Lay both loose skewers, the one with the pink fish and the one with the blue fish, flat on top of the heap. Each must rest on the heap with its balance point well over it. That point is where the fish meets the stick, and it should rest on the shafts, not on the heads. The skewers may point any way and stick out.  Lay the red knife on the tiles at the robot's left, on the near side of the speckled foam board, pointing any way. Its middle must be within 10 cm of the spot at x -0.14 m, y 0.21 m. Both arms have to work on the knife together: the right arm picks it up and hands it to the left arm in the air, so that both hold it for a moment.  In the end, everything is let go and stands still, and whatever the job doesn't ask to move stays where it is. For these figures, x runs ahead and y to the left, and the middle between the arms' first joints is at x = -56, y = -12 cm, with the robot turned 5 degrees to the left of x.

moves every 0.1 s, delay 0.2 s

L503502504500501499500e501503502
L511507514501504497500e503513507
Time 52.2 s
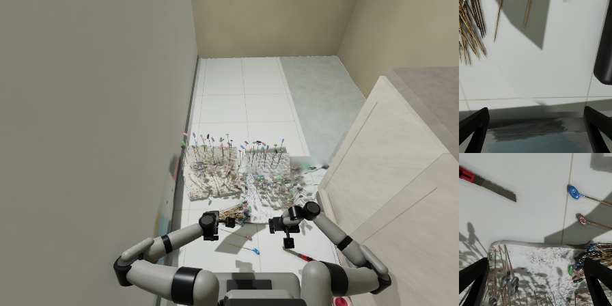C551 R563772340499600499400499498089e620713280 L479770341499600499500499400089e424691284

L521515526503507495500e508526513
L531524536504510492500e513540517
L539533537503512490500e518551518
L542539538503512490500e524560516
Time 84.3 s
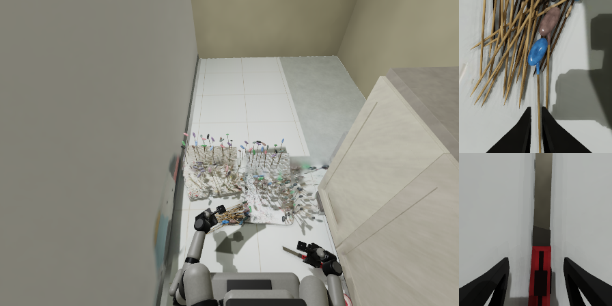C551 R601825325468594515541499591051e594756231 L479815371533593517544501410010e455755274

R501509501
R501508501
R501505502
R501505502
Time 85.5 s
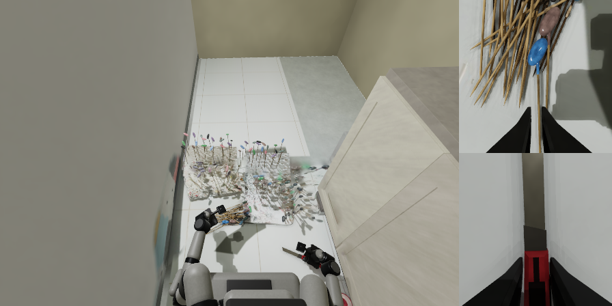C551 R602832325469594515544500590025e594757234 L479815371533593517544501410010e455755274

hold
hold
hold
hold
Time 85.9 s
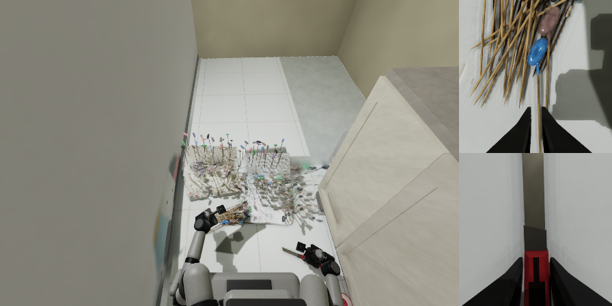C551 R602832326469594515543499590025e594757234 L479815371533593517544501410010e455755274

R494499503
R489498505
R481499508
R476499510
R474499511
R475500511
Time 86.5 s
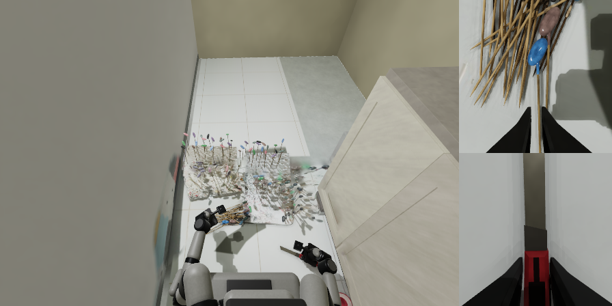C551 R598832328469594515543500590025e593757235 L479815371533593517544501410010e455755274

R477500511
R476501512
R486501507500500500522
R494500503500500500522
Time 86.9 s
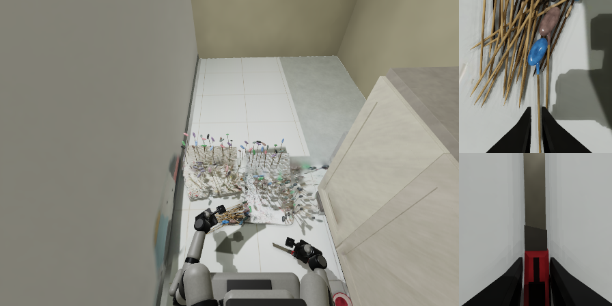C551 R588832332469594515542500591025e591759238 L479815371533593517544501410010e455755274

R502500500500501499519
R502500499
hold
hold
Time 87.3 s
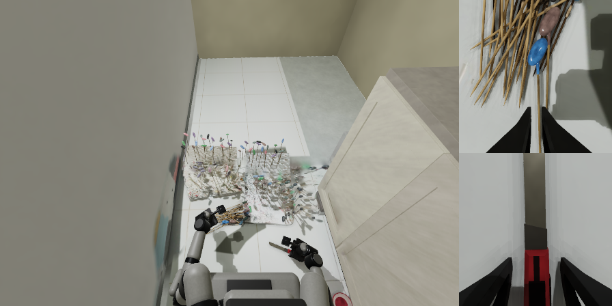C551 R584832333468594515542500591045e590760239 L479815371533593517544501410010e455755274

hold
R507500497
R513500494
R521501488
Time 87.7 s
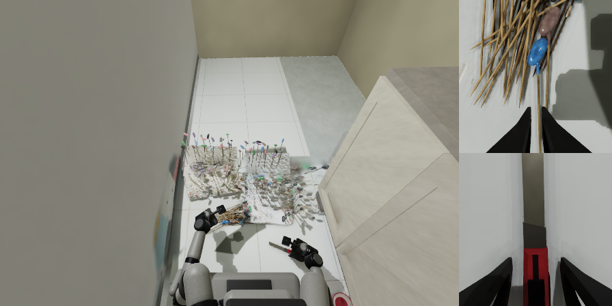C551 R585832333469594515542499591045e590759239 L479815371533593517544501410010e455755274

R524501484
R527503482
R521503484
R515502487
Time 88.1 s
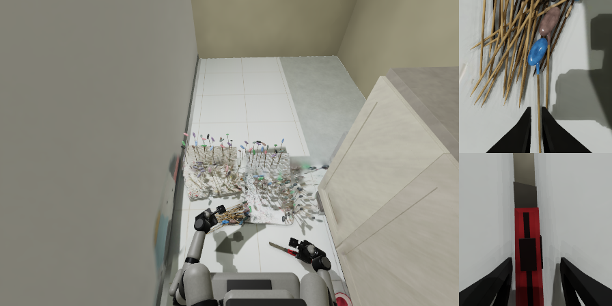C551 R595831331470594517543498590045e592758236 L479815371533593517544501410010e455755274

R512501489
R509502490
R507502491
R505502492
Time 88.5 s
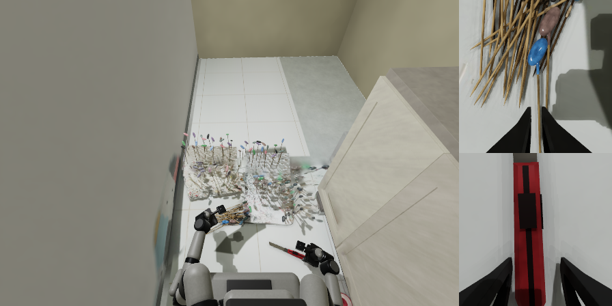C551 R602831327470594517543497590045e594757234 L479815371533593517544501410010e455755274

R504501493
R504501494
R501501495
R502501495
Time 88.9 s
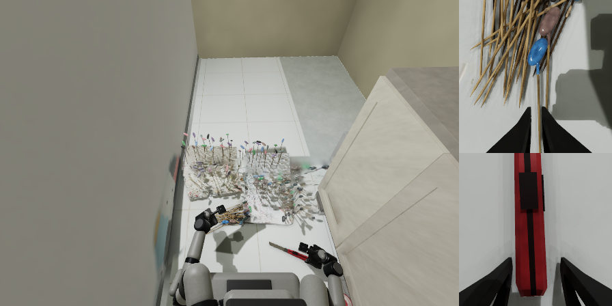C551 R605831325470594517543497590045e594756233 L479815371533593517544501410010e455755274

R502501494
R503501494
R500502495499500501460
R498502496499499501460
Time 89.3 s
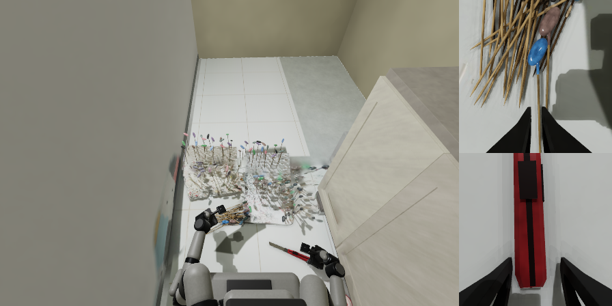C551 R607831325470594517543497590045e595756233 L479815371533593517544501410010e455755274

R498501497499499501470
R497501497499499501472
R498501497499500501472
R498501497499500501472
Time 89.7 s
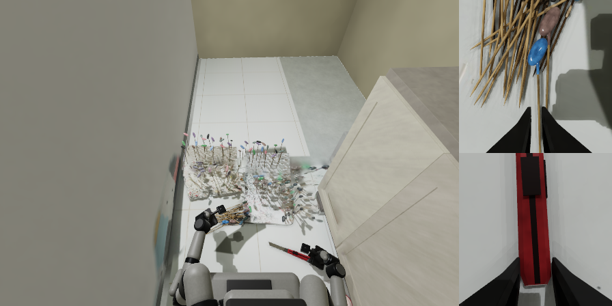C551 R608831324470594517543498590029e595756233 L479815371533593517544501410010e455755274

R498501497
R498501498
R498501498
R499501498
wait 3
R498495500 L507494495502503499540
R496489501501499501490 L514489489504507498540
R491482503502498501490 L525483480505512496536
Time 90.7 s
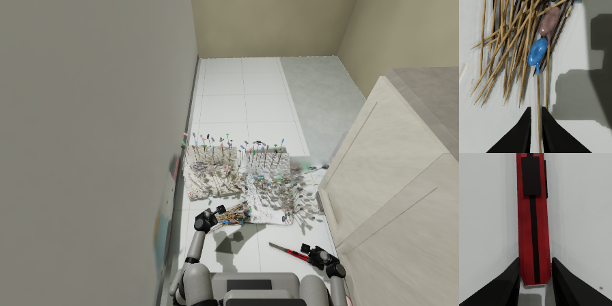C551 R607831323470594516543499590029e595756232 L479815371533593517544501410017e455755273

R490474509504498500490 L530481474506515495517
R481475512505497501490 L531481474506515496507
R476479512505496502490 L529484475505514496500
R478485510504497502490 L523488481504511497500
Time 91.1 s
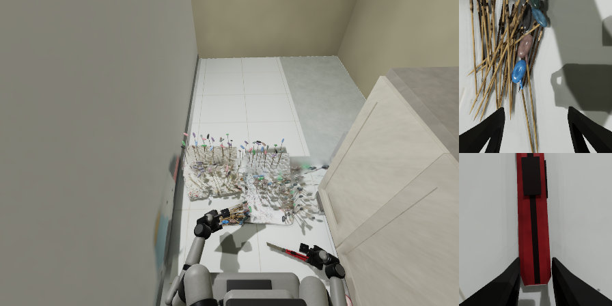C551 R603825324468593517540498591029e594756230 L487806365540589520530508405060e452757266

R474488512505497503490 L522488481504510497500
R470488514505496503490 L525485479504511497500
R471489514505496502490 L525486481504511496500
R473489515506496501490 L524486481504511496500
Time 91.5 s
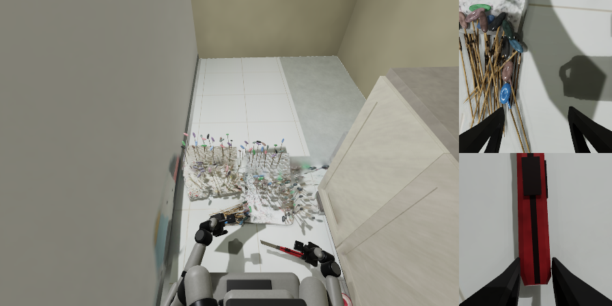C551 R593820326463591519535495593029e593756229 L496800358547586520516514402060e450757260

R472488517507496501490 L524485480505512497500e489495492
R473488517506496502490 L523486481504511497500e489494494
R475487518507497501490 L522486482505511497500
R473485520508497501490 L524483482506511497500
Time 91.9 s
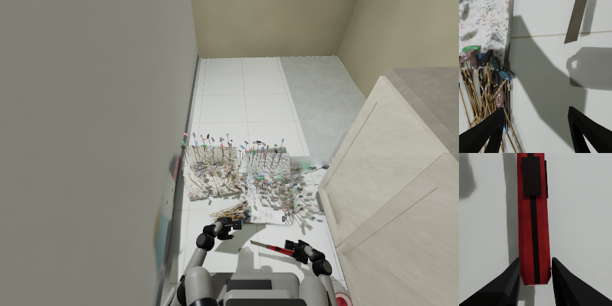C551 R580817329458589520529492595029e591757229 L506793350554583517501520402060e447756256

R473486518507496502490 L524485482505510496500
R474486519506496501490 L513493490502505498500
R472485521507496501490 L504500496
R473485520508497502490 L503500499
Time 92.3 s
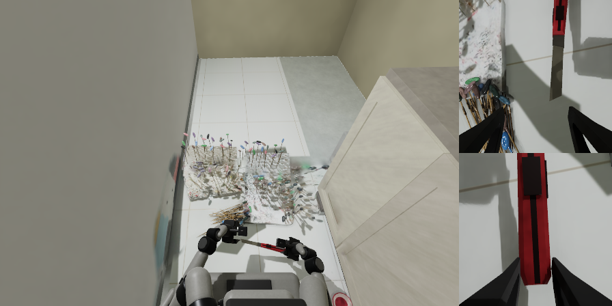C551 R568815332454586522523488596029e590758231 L513787344559580516489527404060e445755254

R475486519507497501490 L502500499
R473486518507496501490 L502500499e495496503
R473484519507496502490 Le494496503
R488488515506499501490
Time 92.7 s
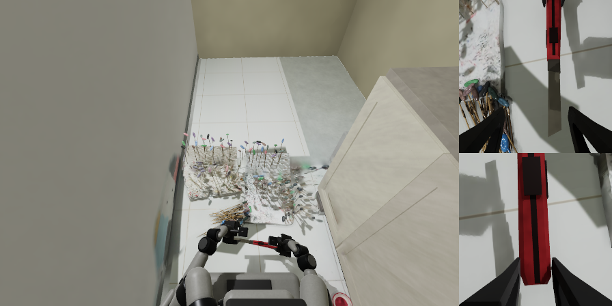C551 R557812336450584524518483597029e589759234 L514788343559579515489526404060e445755253

R491490514505499500490 L500498502
R488491513505499500490 L501498502
R486490513505498501490
R491492512504499500490
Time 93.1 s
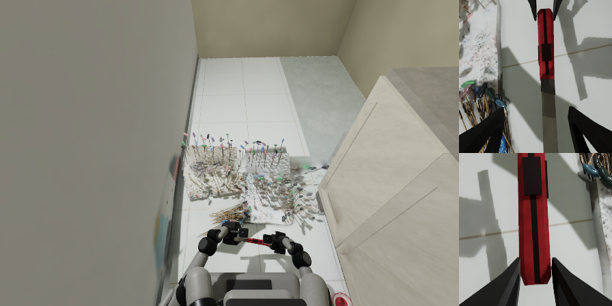C551 R550809339448582525515480597029e588760236 L514788343559580514488526404060e444754253

R493492512504499500490
R494493511504500500490
R496493510504500500490
R494493509503499500490 Le494495503
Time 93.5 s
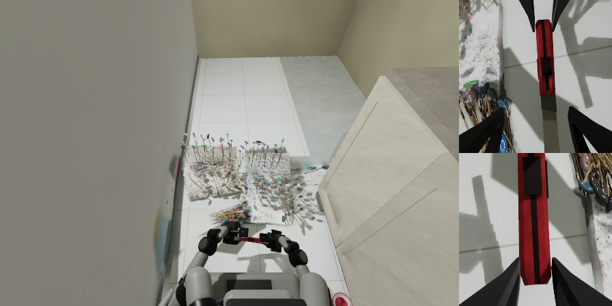C551 R545807341446580526513477597029e587761238 L514788343559579515489526404060e443754254

R494493510504499500490 Le493495503
R495493510504500500490 L498501500
R498494509503500500490
R500495508
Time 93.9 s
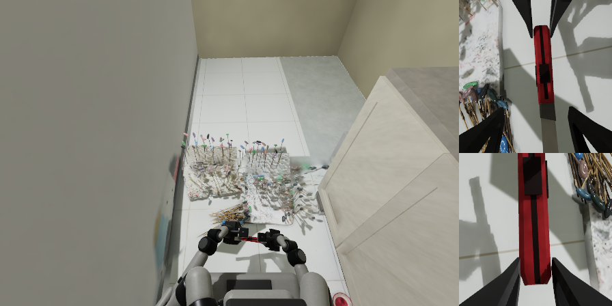C551 R543807342445579527512476596029e587761239 L515787343559579515488526404060e442753255

R501495507
R501495507
R500495506
R500495506
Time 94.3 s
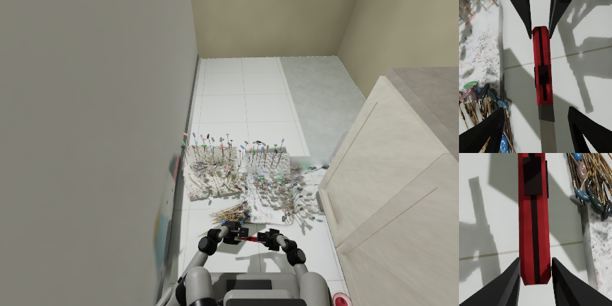C551 R543807343445579527512476596028e587761239 L515787343559579515488527404060e442753255

R500496506
R500497504
R500498502
hold
hold
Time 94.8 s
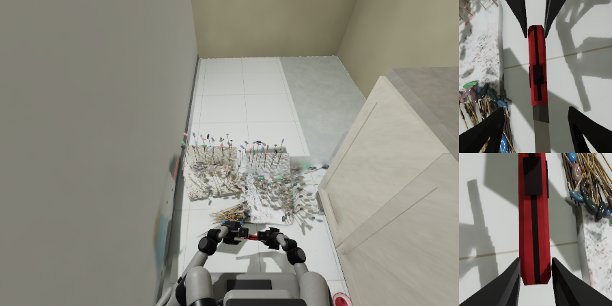C551 R543805344445579528512474596028e587761240 L515788343559579515488526404060e442753255

L501504501
L503508502
L505514502
L506516503
L506513504
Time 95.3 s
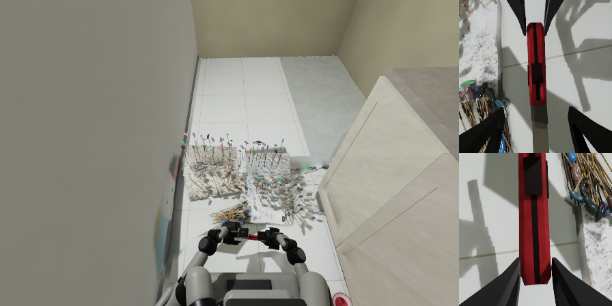C551 R543805344445579528512474596028e587761240 L515790343559579514489525404060e442753255

L505510504
L504508504
L503507504e500499506
L504506503e499498506
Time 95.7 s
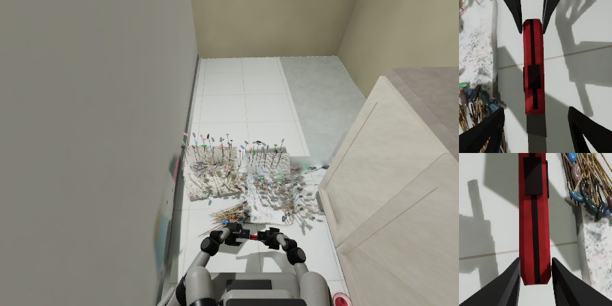C551 R543805344445579528512474596028e587761240 L516795344559579514489525404060e444754256

L503506502
L502507501
L503508501
L503505501
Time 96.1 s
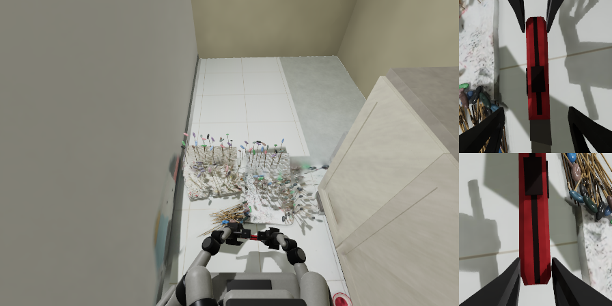C551 R543805344445579528512474596028e587761240 L518797345559579515489526404060e444753257

L503501501501501500460
L502499501501501500460
L502500501501501500460
L502500501501501500476
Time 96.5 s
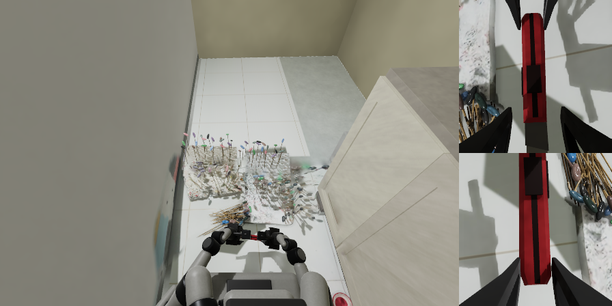C551 R543805344445579528512474596028e587761240 L518799345559579514489525404035e444753257

L501500500500501500477
L501500500500500501477
hold
hold
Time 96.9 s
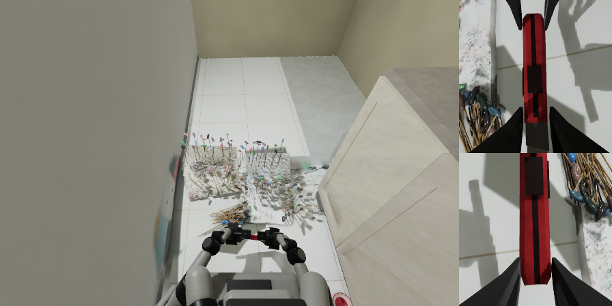C551 R543806344446579528512474596028e587761240 L518799345559579514488526404025e444754257

hold
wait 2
R500500500500500500538
R500500500500500500538
R500500499500500500533
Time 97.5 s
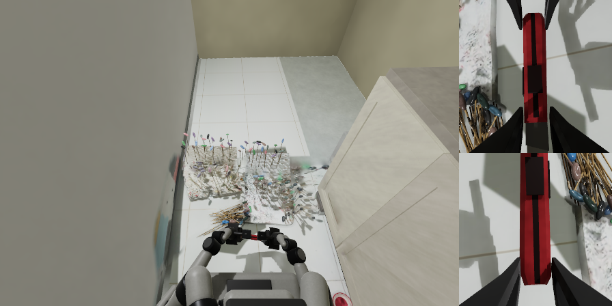C551 R543806344446579529512474596030e587761240 L518799345559580515488526404025e445754258

R500500499500500500512 L498500501
L498500501
L498500501
hold
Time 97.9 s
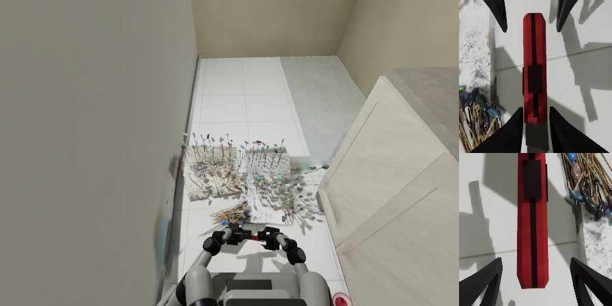C551 R543806344446579529512474596064e587761240 L519799345559580514488526404025e444754257

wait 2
R505496499 L488498501500498499490
R509492497 L477495501500496499490
R514487494 L468493503500493498490
R517487491 L468498500499492496490
R512490492 L476500499499494497490
R513489491 L479503501500490497490
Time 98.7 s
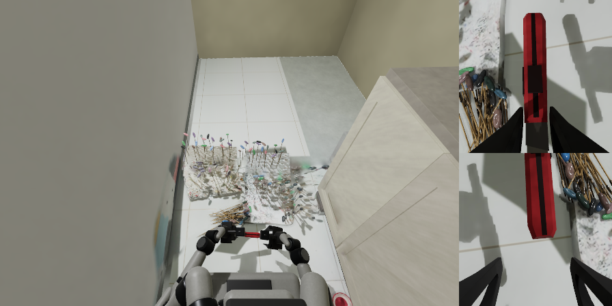C551 R547801344446578530513473595064e588760238 L508797347559579519496526404024e442753254

R516485490 L478503505500485494490
R513491493 L469508507499482494490
R501498495 L471510507499482494490
R497501496 L472510508499481493490
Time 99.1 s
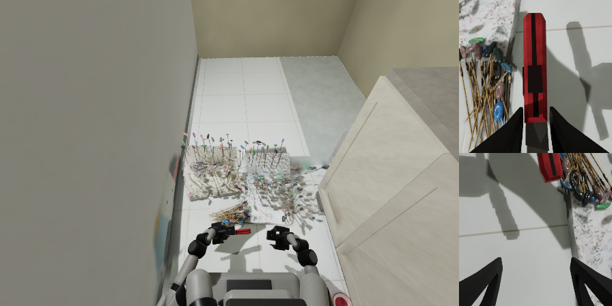C551 R554796342446579530513472595064e590759235 L497798349558576529513526404024e441753248

R498501497 L470512508499481493490
R498500498 L470511508499481494490e510506489
R499500498 L470511508499481494490e511506492
R499500498 L469510508499482494490
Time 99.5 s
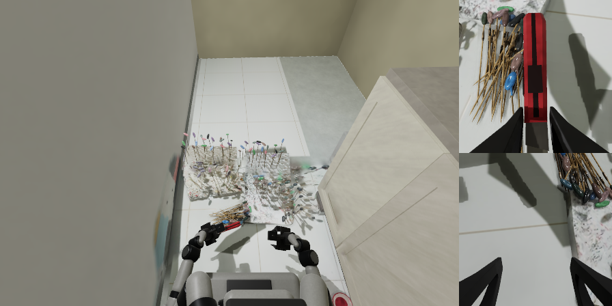C551 R554795341446579530513473595064e590759235 L485801353554572543538524411024e446756242

L468510509499481493490
L469510509499481493490
L469510509500481494490
L468510509500481494490
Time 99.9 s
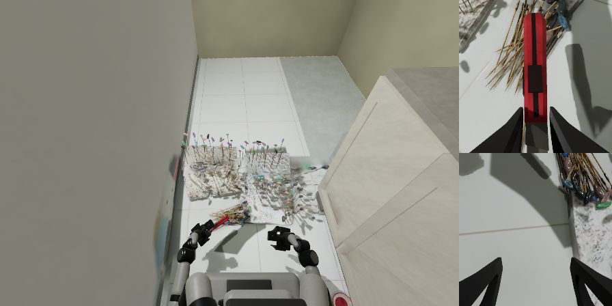C551 R554795341446579529513473596064e590759235 L472805357547569555561519423024e451758240

L469510509500481494490
L468510509499481494490
L468509509500481494490
L467506512501481494490
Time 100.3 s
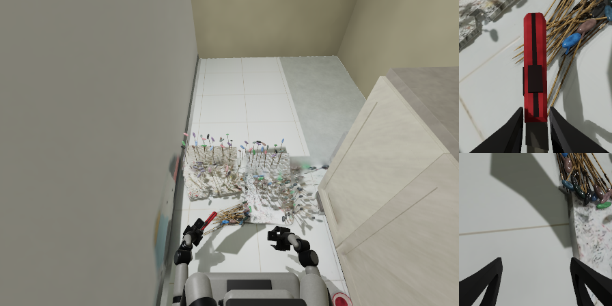C551 R554795340446579529512473596064e590759234 L459810360536567564580513441024e457761241

L468505513501481494490
L468506512500481494490
L468507512500481494490
L474513511501484495490
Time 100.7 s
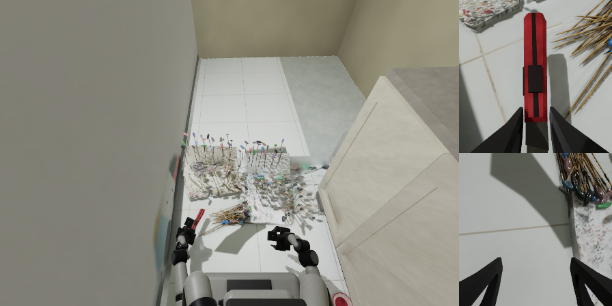C551 R554795340446579529512473596064e590759234 L446815363523566571593506464024e463764245

L482517509501488496490
L491512505501494497490
L495510504502498499490
L497511504
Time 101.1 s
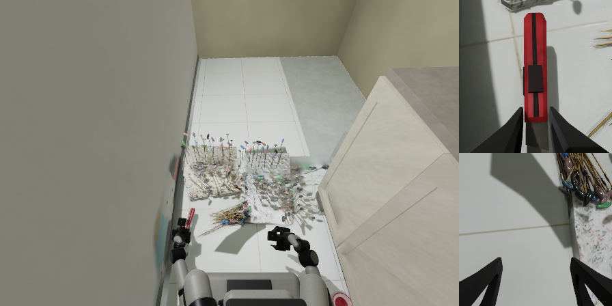C551 R554795340446579529512473596064e590759234 L437821365513566574598500482024e467765252

L498514502
L500512502
L500505503
L499502504
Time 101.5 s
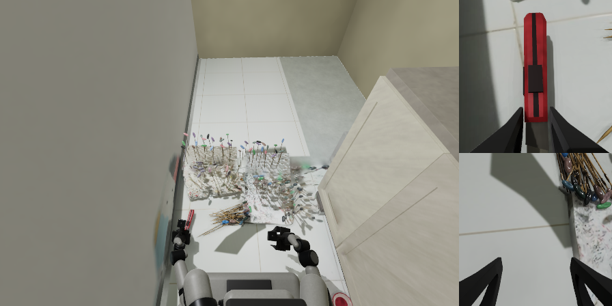C551 R554795340446579529512473596064e590759234 L435827365513566574599500483024e467765254

L499503504
L500505503
L500505503
L501503503
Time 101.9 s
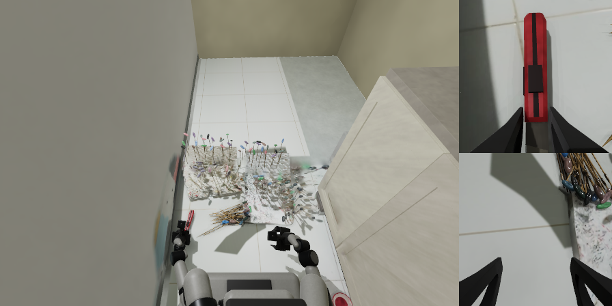C551 R554795340446579529512473596064e590759234 L435829366513565575599500483024e467764255

L501502503
L501503503
L501502503501499500532
L502501502500499500532
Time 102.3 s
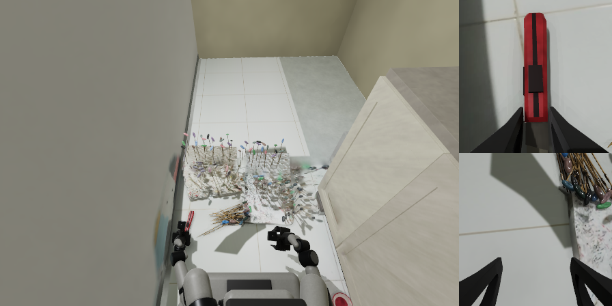C551 R554795340446579529512473596064e590759234 L435831366512565575599500483024e467764256

L502501501500500500527
L502500501500500500507
hold
hold
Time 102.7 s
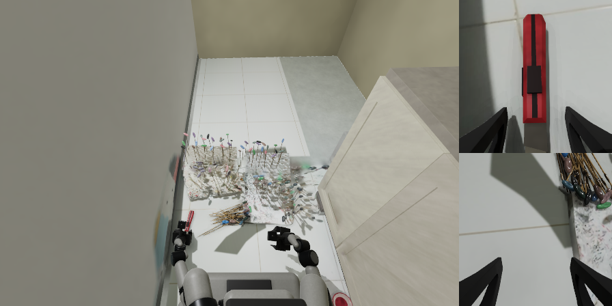C551 R554795340446579529512473596064e590759234 L435831366512565575599501484054e467764256

hold
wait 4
L500493501
L501486502
L501474504
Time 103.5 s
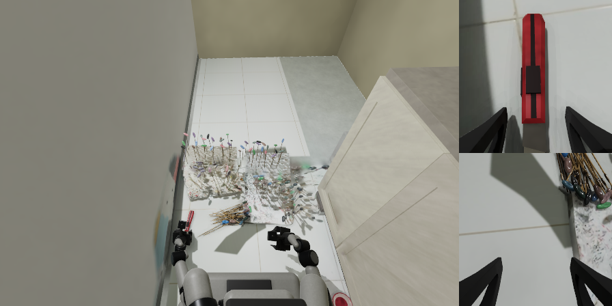C551 R554795340446579529512473596064e590759234 L435831366512565575599500484055e467764256

L501469504
L501467502
L500469501
L499482499
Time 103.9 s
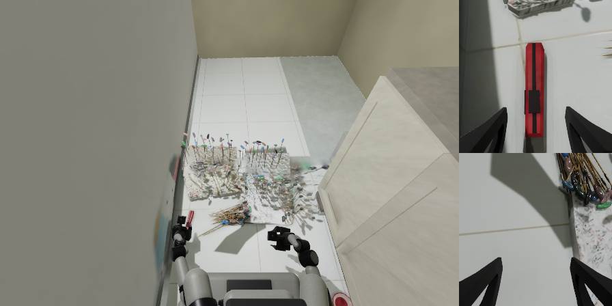C551 R554795340446579529512473596064e590759234 L436820370511564576599501485055e467764255

L499495498
L498502496
L498503496
L498502496
